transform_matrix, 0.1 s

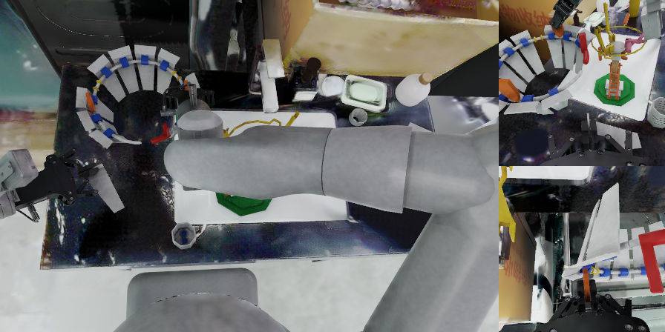R 494 18 235, 70 8 -71, -11 99 0, 6. L 350 190 195, 47 -77 -43, -87 -48 -9, 2. Camera 138 10 881, 30 -15 -94, -5 -99 15
right matrix: -0.702 -0.113 0.703 0.494 -0.077 0.994 0.083 0.018 -0.708 0.004 -0.706 0.235; gripper: 0.006
left matrix: 0.132 -0.875 0.467 0.350 -0.417 -0.476 -0.774 0.190 0.899 -0.092 -0.427 0.195; gripper: 0.002

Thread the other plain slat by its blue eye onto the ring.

right gripper: 0.000
left matrix: -0.085 -0.894 0.439 0.339 -0.504 -0.342 -0.793 0.144 0.860 -0.289 -0.421 0.225; gripper: 0.000
